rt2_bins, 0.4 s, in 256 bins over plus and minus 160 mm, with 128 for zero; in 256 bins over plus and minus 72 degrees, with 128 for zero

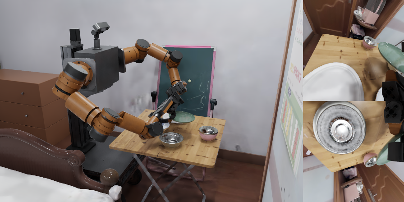R 521 -84 139, 54 32 -78, -57 -54 -62, 0, tips -95 -84 138, -84 -93 128, -43 -76 98, -37 -91 43, -19 -109 35. L 508 83 181, 44 -38 -81, 46 -68 57, 41, tips -97 78 146, -99 119 151, -73 134 147, -36 90 44, -18 109 36. Camera 938 -1678 862, -32 88 -34, 94 34 0

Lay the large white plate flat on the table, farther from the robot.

0 165 74 138 123 135 113 255 128 128 128 128 128 128 128 128 128 128 128 128 128 128 128 155 119 93 131 132 174 188 128 128 128 128 128 128 128 128 128 128 128 128 128 128 128
